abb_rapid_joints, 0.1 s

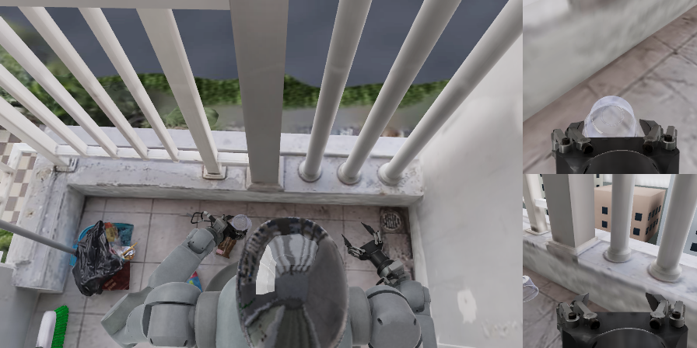R joints -110 70 51 111 11 4 -36, 294 -270 271, 79 44 -44, 50 -86 5, 81. L joints 65 -55 5 -82 -16 22 13, 371 145 42, 44 -39 -81, -67 -74 0, 80. Camera -4 30 1555, 37 2 -93, 1 -100 -1
T_ROB_R: MoveAbsJ [-110.5,69.9,50.5,111.4,11.2,4.2,-36.1], vmax, fine, tool0;
T_ROB_R: g_MoveTo 81.2;
T_ROB_L: MoveAbsJ [65.0,-55.0,5.5,-81.7,-16.3,21.6,12.8], vmax, fine, tool0;
T_ROB_L: g_MoveTo 79.8;

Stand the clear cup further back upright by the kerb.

T_ROB_R: MoveAbsJ [-109.6,68.7,49.1,110.3,11.4,8.5,-38.3], vmax, fine, tool0;
T_ROB_R: g_MoveTo 73.0;
T_ROB_L: MoveAbsJ [64.7,-55.3,5.6,-80.9,-16.2,21.2,12.9], vmax, fine, tool0;
T_ROB_L: g_MoveTo 55.9;
